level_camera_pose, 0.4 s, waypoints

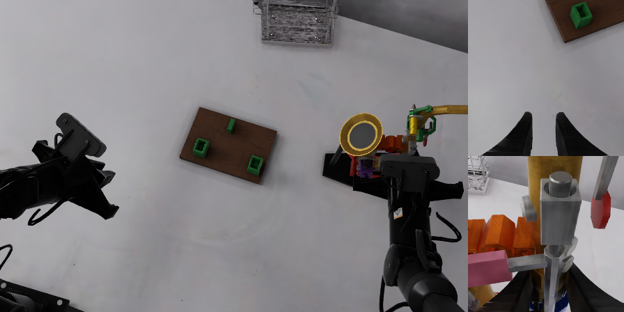R 286 777 286, 20 41 89, 98 -17 -13, 25. L -215 764 251, 35 85 40, 75 0 -66, 18. Camera 899, 0 94 34, 100 0 0
R571694322520541589598483487025 L446691313535585540575500434018

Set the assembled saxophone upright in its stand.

R571700320525545586596476485000 L446691313535585540575500434017
